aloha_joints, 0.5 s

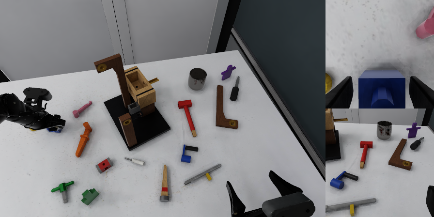R joints 6 2 2 -3 20 6, 176 -285 159, 94 5 -33, 6 -100 4, 104. L joints 0 129 -94 -9 43 14, 506 277 36, 33 -9 -94, -28 -96 0, 63. Camera 81 -54 646, 57 -9 -81, -16 -99 0
[0.002, 2.247, -1.641, -0.164, 0.743, 0.241, 0.60, 0.102, 0.033, 0.033, -0.054, 0.355, 0.107, 0.99]

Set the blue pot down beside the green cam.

[0.000, 2.272, -1.649, -0.167, 0.726, 0.244, 0.59, 0.102, 0.033, 0.033, -0.054, 0.355, 0.107, 0.99]
